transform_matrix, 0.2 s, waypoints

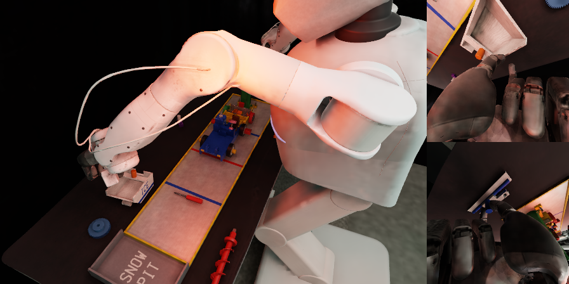R 379 -526 38, 0 7 -100, -100 7 0, 12, tips -48 -83 193, -46 -102 194, -28 -77 96, -8 -81 90, 9 -89 81. L 590 265 93, 0 1 -100, 100 9 0, 16, tips -50 80 193, -49 105 193, -29 79 95, -10 81 92, 9 87 82. Camera 94 682 765, 27 -68 -68, -93 -36 0
right matrix: -0.071 -0.997 0.004 0.379 -0.995 0.071 0.074 -0.526 -0.074 0.001 -0.997 0.038; gripper: 0.012; thumb: -0.048 -0.083 0.193; index: -0.046 -0.102 0.194; middle: -0.028 -0.077 0.096; ring: -0.008 -0.081 0.090; little: 0.009 -0.089 0.081
left matrix: -0.091 0.996 -0.004 0.590 0.996 0.091 0.011 0.265 0.012 -0.003 -1.000 0.093; gripper: 0.016; thumb: -0.050 0.080 0.193; index: -0.049 0.105 0.193; middle: -0.029 0.079 0.095; ring: -0.010 0.081 0.092; little: 0.009 0.087 0.082

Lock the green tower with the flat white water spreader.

right matrix: -0.072 -0.997 0.002 0.378 -0.995 0.072 0.073 -0.526 -0.073 0.003 -0.997 0.067; gripper: 0.000
left matrix: -0.090 0.996 -0.003 0.590 0.996 0.090 0.011 0.265 0.011 -0.002 -1.000 0.093; gripper: 0.018; thumb: -0.049 0.081 0.192; little: 0.009 0.088 0.082
